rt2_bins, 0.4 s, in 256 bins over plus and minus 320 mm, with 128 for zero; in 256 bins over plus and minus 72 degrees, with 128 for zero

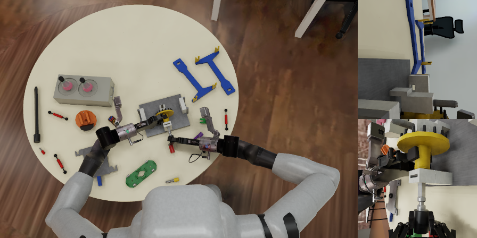R 365 8 64, 33 85 -42, 11 -47 -87, 22. L 463 37 66, 33 -91 -25, 5 -25 97, 24. Camera 63 -4 1176, 33 -2 -94, -11 -99 -2

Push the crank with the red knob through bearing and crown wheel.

0 132 129 128 128 128 129 255 128 128 128 128 128 128 181
